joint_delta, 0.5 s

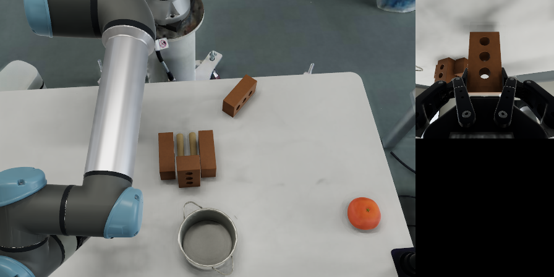R joints 111 -152 -32 -130 105 15, 644 176 98, -70 -1 -71, 0 -100 1, 53. Camera 842 485 973, -43 -17 -88, -40 92 2

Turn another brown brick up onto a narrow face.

R500495492510500500460
